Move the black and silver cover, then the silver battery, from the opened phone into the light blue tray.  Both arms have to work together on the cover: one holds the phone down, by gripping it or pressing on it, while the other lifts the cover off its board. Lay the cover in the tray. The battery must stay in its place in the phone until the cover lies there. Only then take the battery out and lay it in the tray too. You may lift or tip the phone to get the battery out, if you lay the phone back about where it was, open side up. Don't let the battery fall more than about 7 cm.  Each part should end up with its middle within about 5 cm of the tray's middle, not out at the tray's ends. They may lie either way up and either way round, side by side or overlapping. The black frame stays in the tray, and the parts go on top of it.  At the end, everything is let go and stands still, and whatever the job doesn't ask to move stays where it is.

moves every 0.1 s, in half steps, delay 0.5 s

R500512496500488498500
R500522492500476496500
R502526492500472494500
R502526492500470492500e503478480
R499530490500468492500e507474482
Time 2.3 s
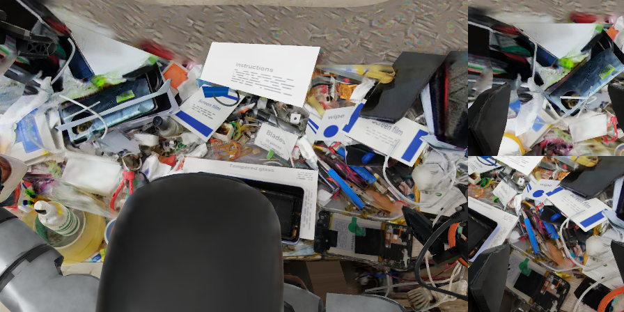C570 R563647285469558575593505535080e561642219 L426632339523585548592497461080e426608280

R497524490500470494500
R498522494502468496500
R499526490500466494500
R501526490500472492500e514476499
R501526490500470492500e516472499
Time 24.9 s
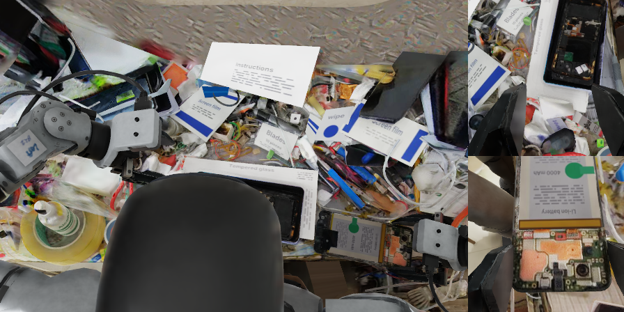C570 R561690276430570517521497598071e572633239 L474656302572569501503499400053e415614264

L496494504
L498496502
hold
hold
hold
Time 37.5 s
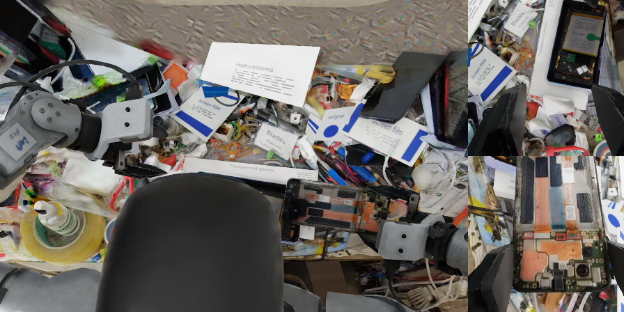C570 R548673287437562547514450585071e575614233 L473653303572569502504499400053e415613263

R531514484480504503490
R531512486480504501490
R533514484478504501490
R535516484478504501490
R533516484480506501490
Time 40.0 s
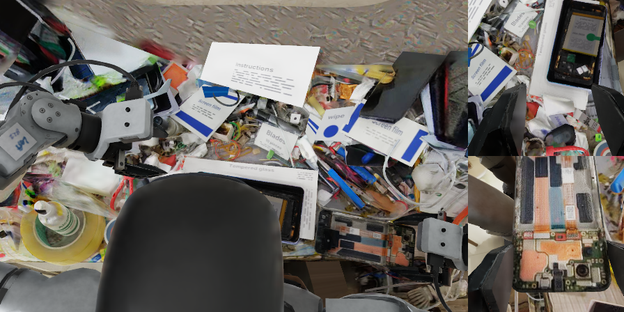C570 R561687275429568516520498598071e574630239 L473653303572569502504499400053e415613263

R514506499
R514504499
R512502499
R512500499
R512500499
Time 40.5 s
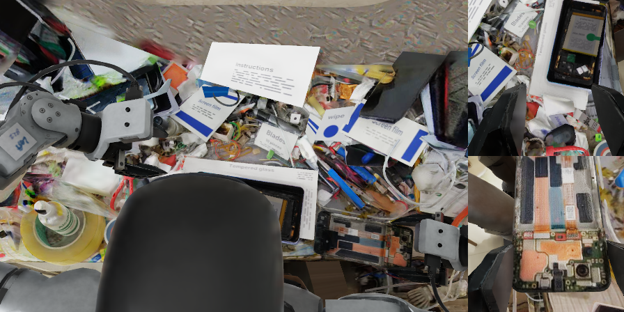C570 R561689275429568516520498598071e573632240 L473653303572569502504499400053e415613263

R512500499
R512500499
R510498499
R508498500
R506498502
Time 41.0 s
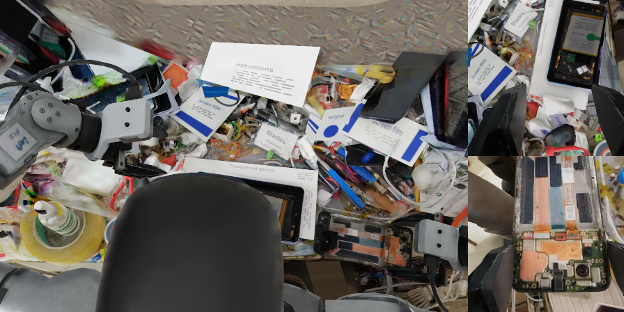C570 R561689275429568516520498598071e573633240 L473653303572569502504499400053e415613263

hold
hold
hold
R500498502502500500514
R500498502502500500510
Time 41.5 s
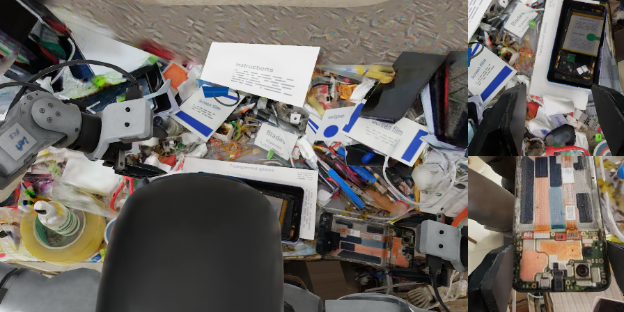C570 R562690275430569516520498598071e573633240 L473653303572569502504499400053e415613263

R498500502502500500509
R498502498
hold
hold
hold
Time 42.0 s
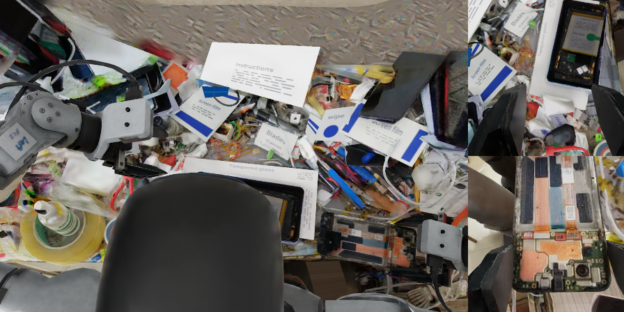C570 R563689275430570516520498598075e573632240 L473653303572569502504499400053e415613263

R500496498
R500490498
R504462498
R506434500
R512410501
R514402505504502504500
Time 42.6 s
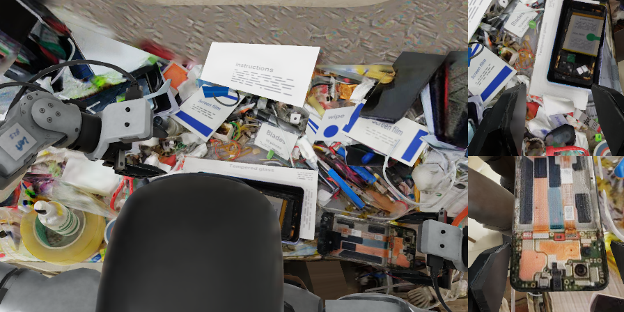C570 R563689275430570516520497598080e573631240 L473653303572569502504499400053e415613263

R509432512506502504500
R501464514506502504500
R497490510506502504500
R502496504
R502496504
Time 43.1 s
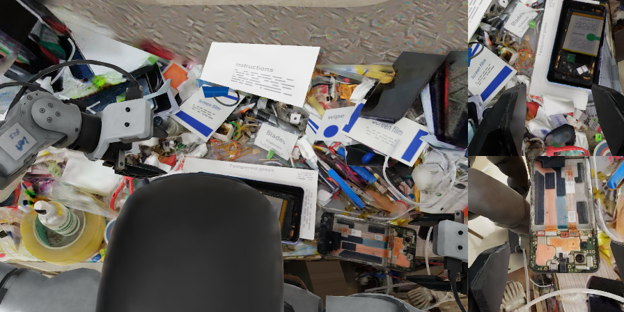C570 R565678272432572514520500598080e575622237 L473653303572569502504499400053e415613263

R502498504
hold
hold
hold
hold
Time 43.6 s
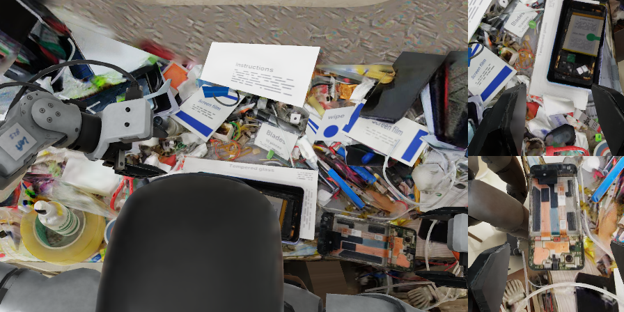C570 R566672273431570516521498598080e575616237 L473653303572569502504499400053e415613263

hold
hold
hold
hold
hold
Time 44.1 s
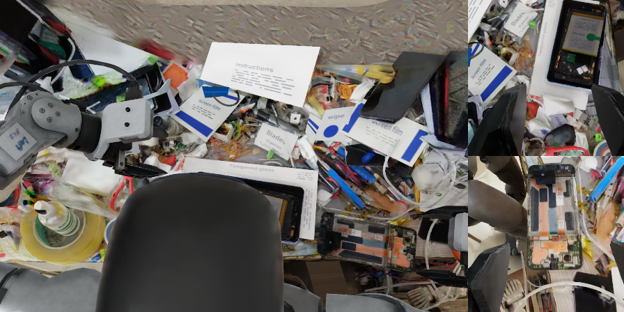C570 R566672274431570517521497598080e575616237 L473653303572569502504499400053e415613263

hold
hold
hold
hold
hold
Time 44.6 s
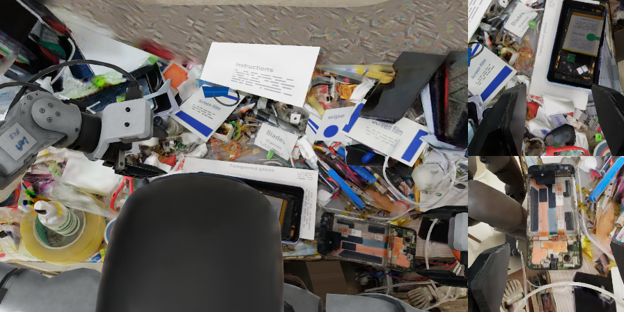C570 R566672274431570517521497598080e575616237 L473653303572569502504499400053e415613263

hold
hold
hold
hold
hold
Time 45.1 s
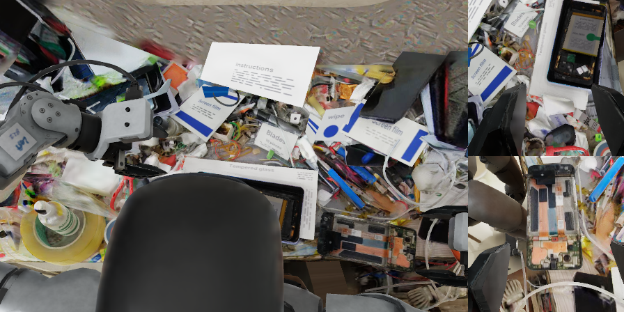C570 R566672274431570517521497598080e575616237 L473653303572569502504499400053e415613263

done
